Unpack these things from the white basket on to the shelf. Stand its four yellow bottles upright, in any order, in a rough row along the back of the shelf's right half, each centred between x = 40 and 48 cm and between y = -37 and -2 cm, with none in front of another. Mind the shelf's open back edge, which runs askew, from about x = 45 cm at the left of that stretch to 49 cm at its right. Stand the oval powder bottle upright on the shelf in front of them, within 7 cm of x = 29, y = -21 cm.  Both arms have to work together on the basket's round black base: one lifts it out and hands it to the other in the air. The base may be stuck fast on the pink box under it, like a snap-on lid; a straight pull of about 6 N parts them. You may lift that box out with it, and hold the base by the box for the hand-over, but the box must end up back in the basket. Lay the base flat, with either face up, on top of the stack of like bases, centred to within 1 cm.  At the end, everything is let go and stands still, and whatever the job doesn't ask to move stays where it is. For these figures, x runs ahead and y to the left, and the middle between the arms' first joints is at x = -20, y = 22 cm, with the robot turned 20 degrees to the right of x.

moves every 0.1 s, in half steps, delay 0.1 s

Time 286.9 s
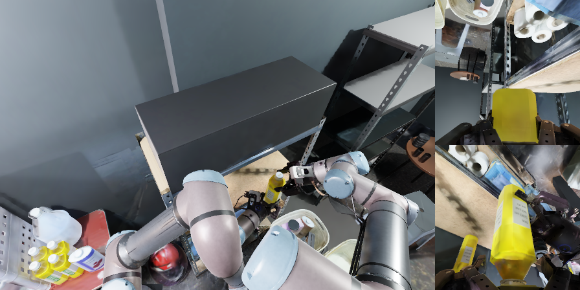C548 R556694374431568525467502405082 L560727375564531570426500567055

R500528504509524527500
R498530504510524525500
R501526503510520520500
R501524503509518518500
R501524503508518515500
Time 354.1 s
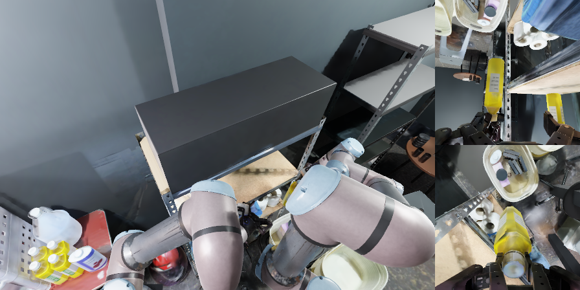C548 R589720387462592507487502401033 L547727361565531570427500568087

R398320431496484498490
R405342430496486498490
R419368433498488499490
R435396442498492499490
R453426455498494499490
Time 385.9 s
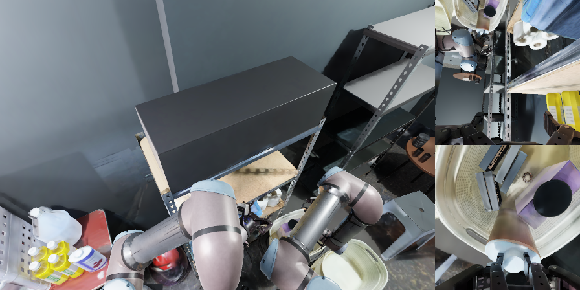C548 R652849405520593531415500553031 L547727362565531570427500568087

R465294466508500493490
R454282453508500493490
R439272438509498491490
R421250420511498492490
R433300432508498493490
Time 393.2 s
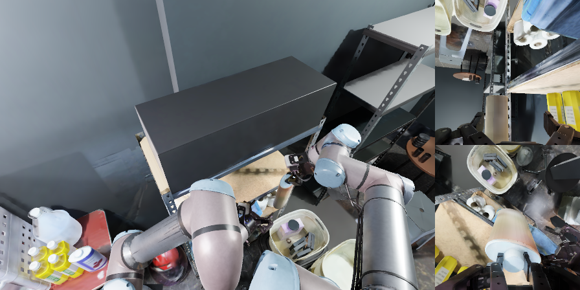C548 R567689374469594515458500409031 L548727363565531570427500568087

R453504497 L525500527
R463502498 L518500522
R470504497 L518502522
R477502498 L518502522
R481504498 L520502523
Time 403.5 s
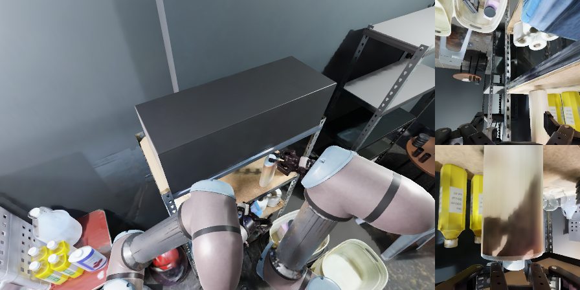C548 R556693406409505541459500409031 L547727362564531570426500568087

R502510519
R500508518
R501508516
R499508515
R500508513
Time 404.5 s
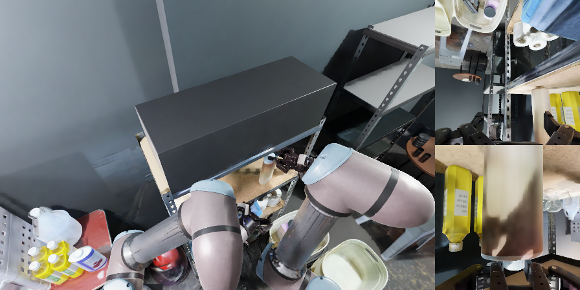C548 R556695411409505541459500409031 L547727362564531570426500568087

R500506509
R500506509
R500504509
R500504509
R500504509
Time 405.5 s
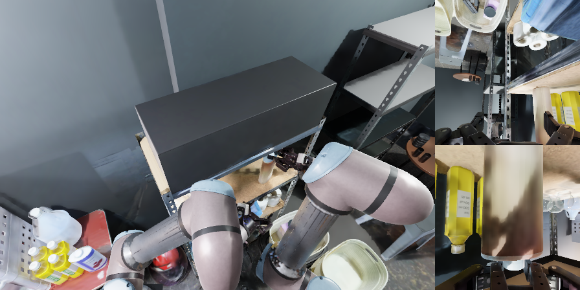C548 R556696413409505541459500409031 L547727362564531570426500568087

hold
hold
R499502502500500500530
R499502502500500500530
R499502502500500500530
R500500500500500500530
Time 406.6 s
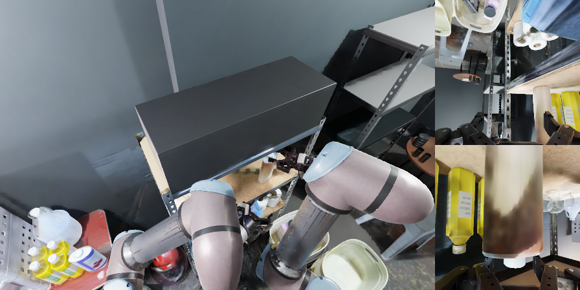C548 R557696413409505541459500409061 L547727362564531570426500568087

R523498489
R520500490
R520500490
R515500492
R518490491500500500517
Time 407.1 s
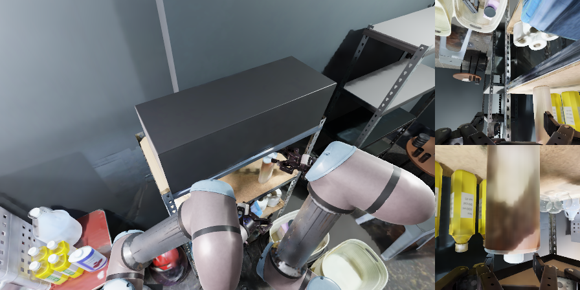C548 R560696412409505541459500409060 L547727362564531570426500568087

R523482489500500500517
R526474488500500500517
R520476490500500500517
R515482492500500500506
R509488495
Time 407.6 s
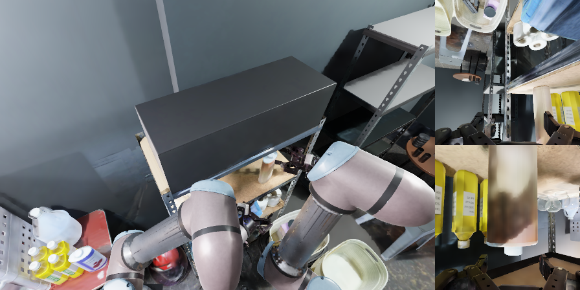C548 R563694410409505541459499409077 L547727362564531570426500568087

R506492496
R504496497
hold
hold
hold
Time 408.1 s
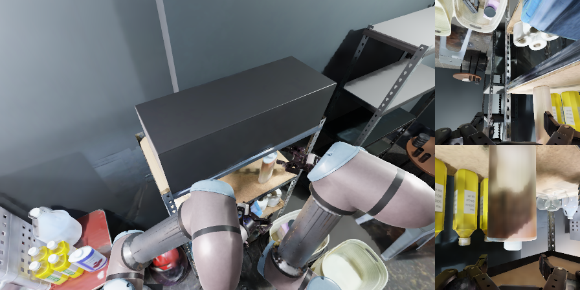C548 R564692410409505541459500409077 L547727362564531570426500568087

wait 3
R499504493499498497500
R501508485496496494500
R503514475493494488500
R510518465489492481500
R517526459485492475500
R526534455480494468500
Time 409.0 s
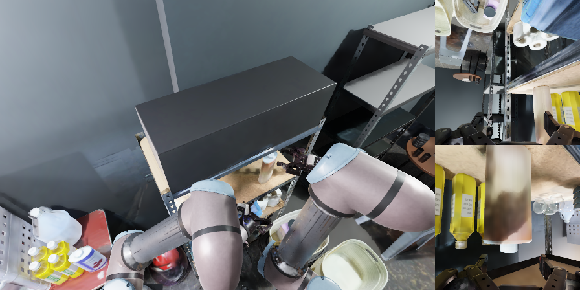C548 R564694407408510539461499408077 L547727362564531570426500568087

R534542452476498462500
R547550454472502456500
R558554457470508452500
R572556461470516448500
R583554466469524445500
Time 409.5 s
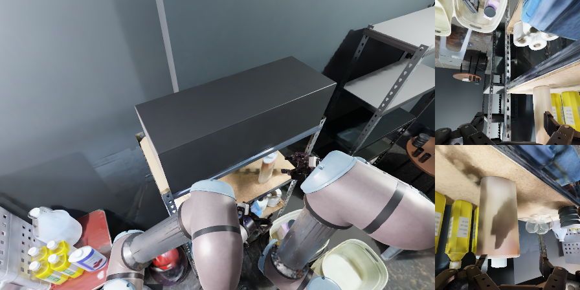C548 R569700400412532535462495408077 L547727362564531570426500568087

R593548473469532445500
R599540478472538447500
R601532484475542450500
R596522488479544455500
R588514491485542462500
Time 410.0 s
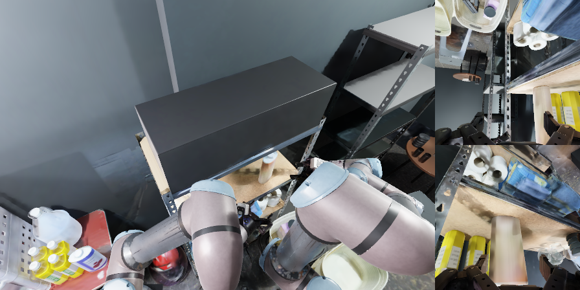C548 R583707396431560540446494416077 L547727362564531570426500568087

R576506494489536468500
R557502496493528477500
R537500496495518487500
R523500498497510492500
R512500497499506497500
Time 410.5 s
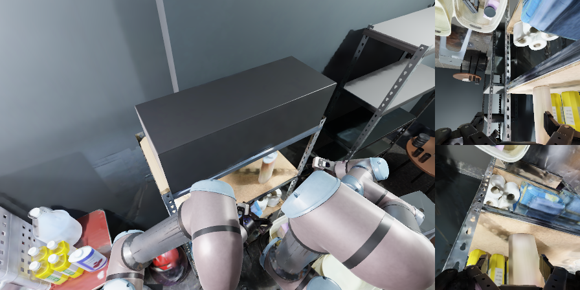C548 R593709395449572546432499426077 L547727362564531570426500568087

R507500499
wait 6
R502502501
R506508505496502500500
R517516510492506503500
R529528518486512507500
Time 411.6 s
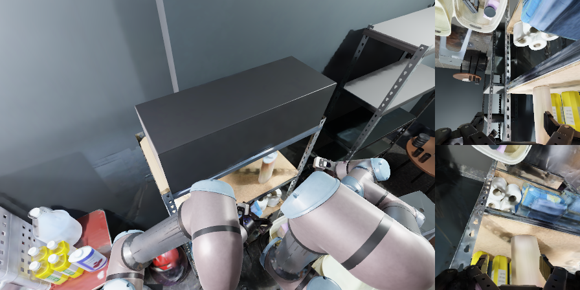C548 R594709395450573547431499428077 L547727362564531570426500568087

R543538527480518508500
R556552536475524510500
R569568542470530512500
R579584549466536515500
R588602553461542517500
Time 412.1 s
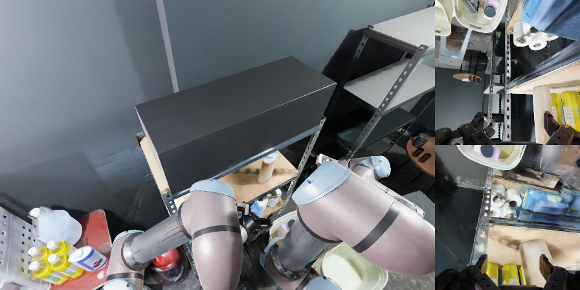C548 R601715399451575545424489436077 L547727362564531570426500568087

R595620556457548520500
R600638559453552520500
R602656560450556521500
R603674558448560520500
R602692555448562520500
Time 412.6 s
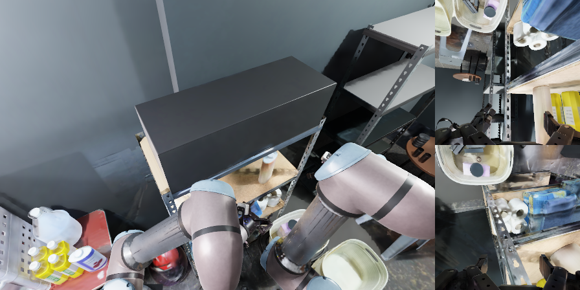C548 R615733408454580539413469462077 L547727362564531570426500568087

R599710552447566519500
R594726545445568518500
R588740540446570516500
R578752531444572515500
R555696520457554511500
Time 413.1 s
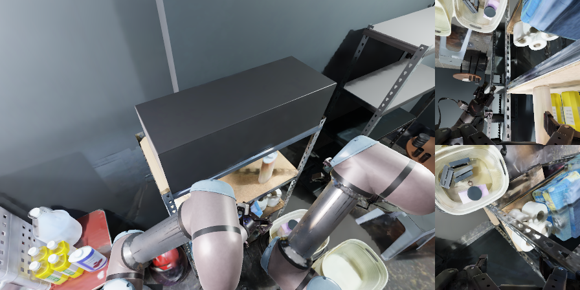C548 R630764415458585531411455504077 L547727362564531570426500568087

R548702512458556509500
R540710504458556509500
R535732497456562508500
R530750488455566507500
R521756479455568505500
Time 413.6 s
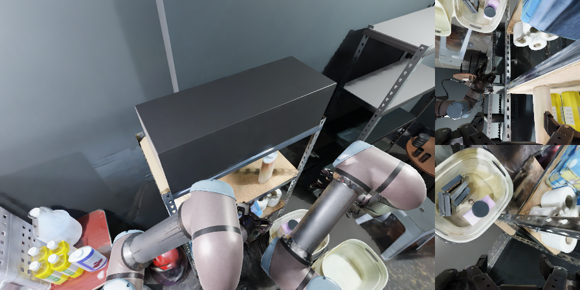C548 R638796417462589523421455541077 L547727362564531570426500568087

R512756470455568505500
R500748462458566504500
R492736456461562503500
R485722453464558501500
R481702451467554500500
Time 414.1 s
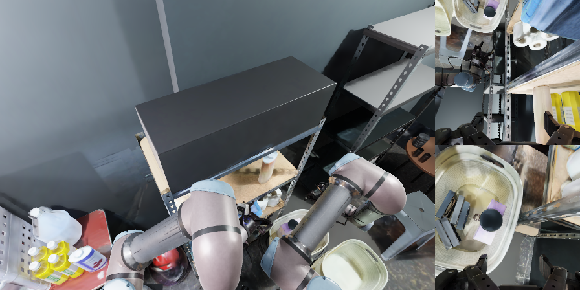C548 R640833412466593515442466574077 L547727362564531570426500568087

R477682451471548500500
R476658453474542499500
R476632458479536499500
R480606464483528499500
R484576473487520498500
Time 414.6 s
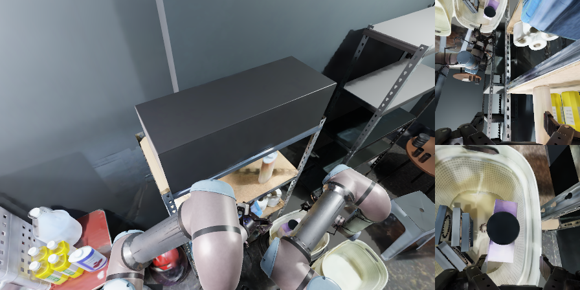C548 R637859405469595510463479590077 L547727362564531570426500568087

R488550483494512499500
R494530490496506500500
R495516496
R497510496
R496506498
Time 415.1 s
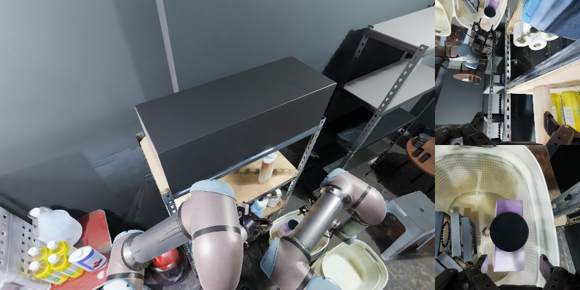C548 R636866403470595508469482593077 L547727362564531570426500568087

R496506498
R496504498
hold
hold
hold
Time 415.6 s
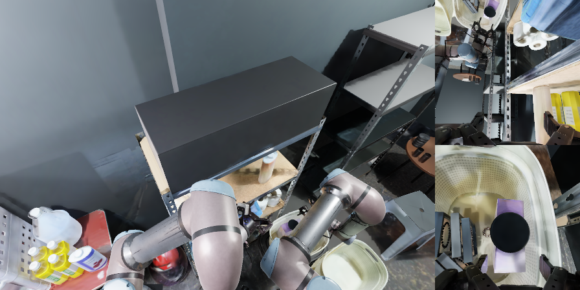C548 R636867402470595508469483594077 L547727362564531570426500568087

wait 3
R502510501 L496498489499500502500
R501522503 L491496478496500505500
R501534503 L484496468492500507500
R500542504 L481492460489500508500
R498548504 L480494459489500510500
R498550504 L479494457489500510500
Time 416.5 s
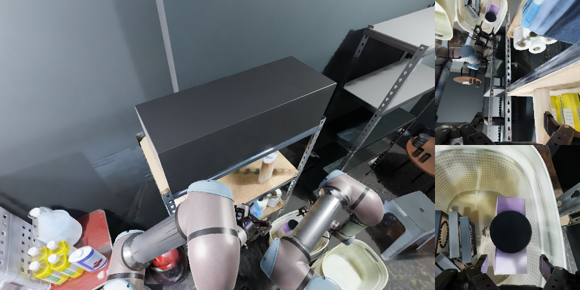C548 R636870403470595508469483593077 L545727358563535569426500568087

R498550504 L477494456489500510500
R497550505 L477494456489500510500
R498538504 L483494465492500507500
R498532504 L483494465492500507500
R499524502 L481494465492500507500
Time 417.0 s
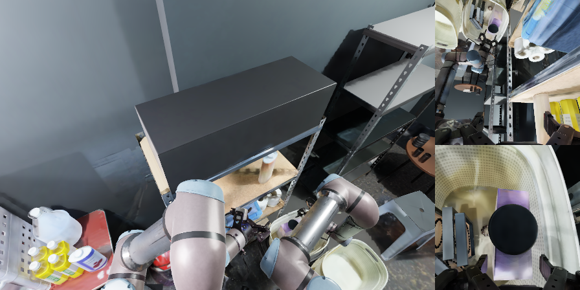C548 R636878403470595508469483593077 L542726352561542567426500568087

R499522502 L481494462491500509500
R500520500 L478494458489500508500
R500520500 L479494457489500510500
R500520500 L479494457489500510500
R500518500 L480494459489500508500
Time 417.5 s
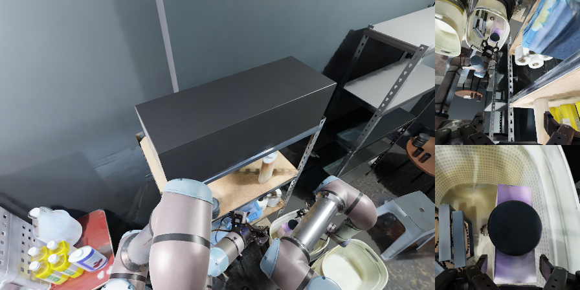C548 R636881403470595507469483593077 L539725346559548564426500568087

R500518500 L481494462491500509500
R500516500 L481494465492500507500
R500518500 L486494473495500506500
R500520500 L491496482
R500520500 L495498491
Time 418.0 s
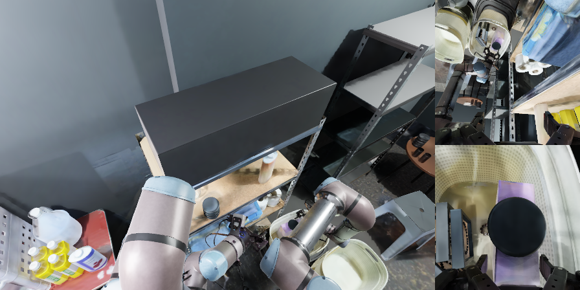C548 R635884403470595507469483593077 L536725341557554562426500568087

R500516500491500496489 L498498495
R500510500481500493489
R501506498472500489487
R501502498466500488490
R501502498473500492460
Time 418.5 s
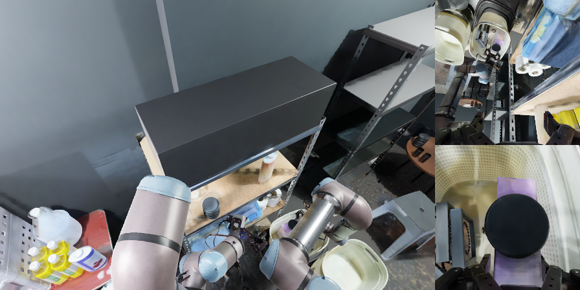C548 R635886403472596501469489594068 L536725340557555562426500568087

R502500501481500493460
R502498501491500496460
R501498503495500497460
R503498499498500499460
R503498499498500499460
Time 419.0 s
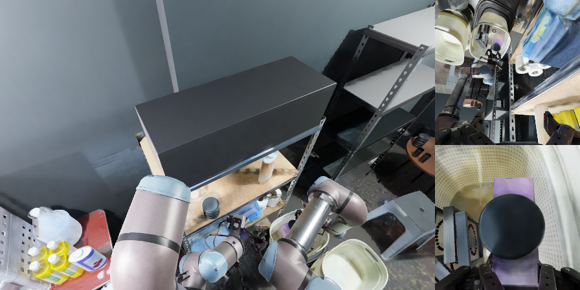C548 R635886403475597492468499595055 L536724340557555562426500568087

R503494499500500500460
R503488499
R503484499
R503482499
R504480502
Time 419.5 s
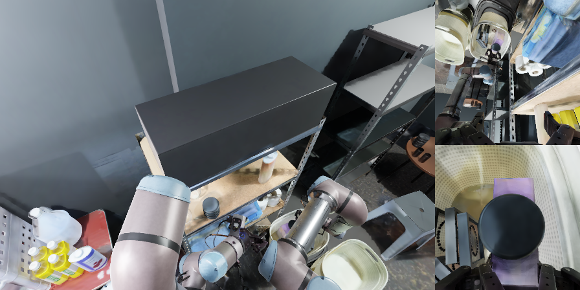C548 R635885402475596492468500595055 L536724340557555562427500568087

R504482502
R504482502
R505484503
R505484503
R505486503
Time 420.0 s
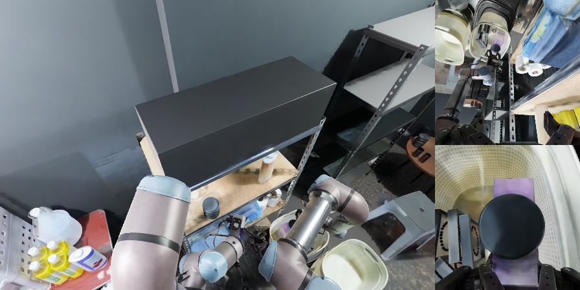C548 R635883402475596492468500595055 L536724340557555562427500568087

R504486502
R504488500
R504488500
R504488500
R504488502
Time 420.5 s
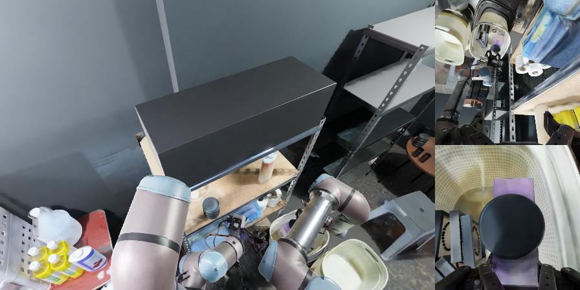C548 R635882402475596492468500595055 L536724340557555562427500568087

R505488503
R505488503
R505488503
R504488502
R504490502
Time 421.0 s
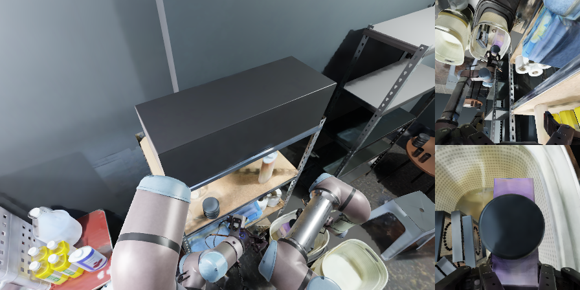C548 R635880402475596492468500595055 L536724340557555562427500568087

R504492502
R504494502
R504496502
R504496502
R504498502
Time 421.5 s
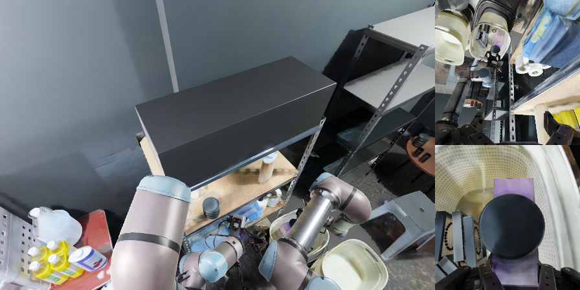C548 R635879402475597492468500595055 L536724340557555562427500568087

hold
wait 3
R500490500
R501464503
R501420503
R500368500
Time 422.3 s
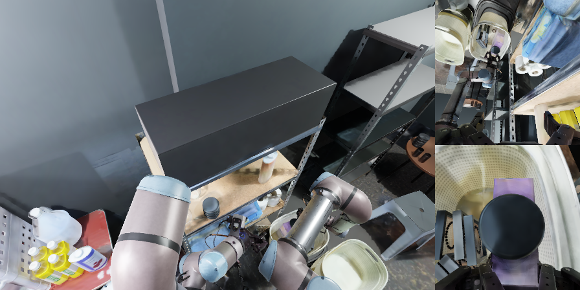C548 R636878402475597492468499595055 L536724340557555562427500568087

R495318493
R484272483
R468236465
R469288467
R453274449503500499490
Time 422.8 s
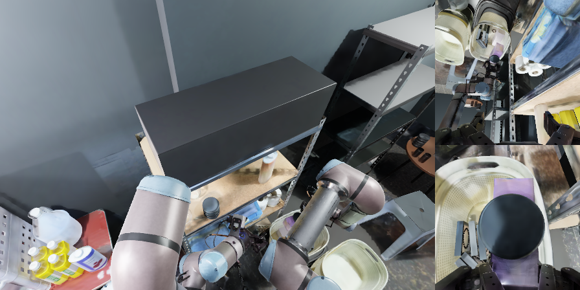C548 R635850401475597492468499595055 L536724340557555562427500568087

R437266432
R444316440
R429300422
R414300406
R399294387
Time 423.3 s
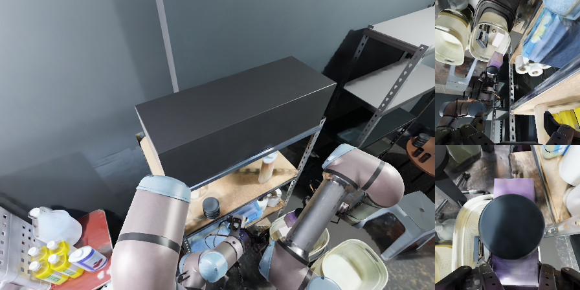C548 R627818393476597493468499595055 L536724340557555562427500568087

R416340407
R411354402
R412376405
R417392409
R432416425
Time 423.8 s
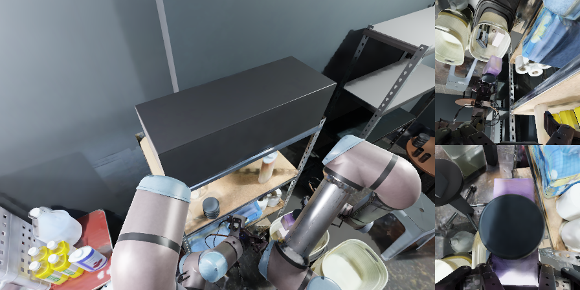C548 R614793379476597494468498595055 L536724340557555562427500568087

R452444448
R469468467
R482484482
R491494491
R494498495
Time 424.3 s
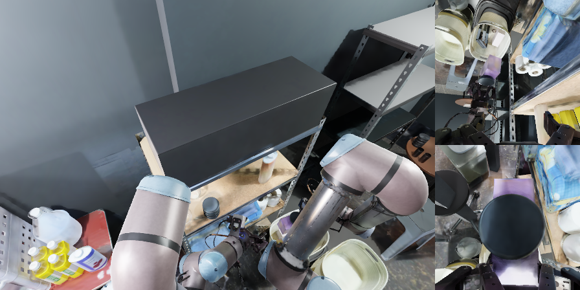C548 R608784371476597494468498595055 L536724340557555562427500568087

R497500496
hold
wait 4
R485488504500496500490
R445456509500486500490
R386410512500470500490
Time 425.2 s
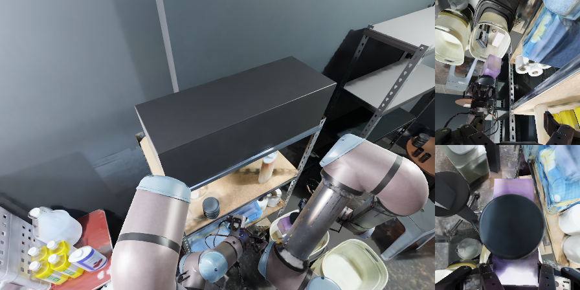C548 R606784371476597493468498595055 L536724340557555562426500568087

R320362505500454500490
R265326486498440499490
R303354481498450499490
R285348453498446499490
R289352426498446499490
